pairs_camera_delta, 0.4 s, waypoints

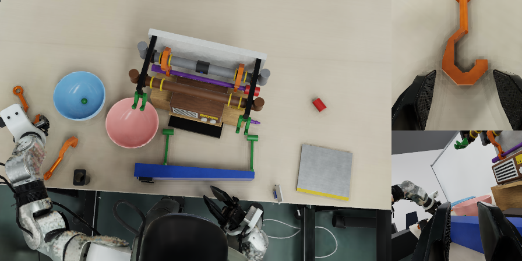R 32 148 851, -64 -72 -28, 54 -67 51, 25. L -423 -19 954, -35 -41 84, 86 -49 12, 56. Camera 940, 0 -26 -97

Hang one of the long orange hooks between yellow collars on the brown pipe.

R: position x=+0 y=+0 z=+0 rotation rx=+0.0 ry=-0.1 rz=+0.1 grip=-1 | L: position x=-5 y=-7 z=+11 rotation rx=+0.1 ry=+0.1 rz=+0.4 grip=+1
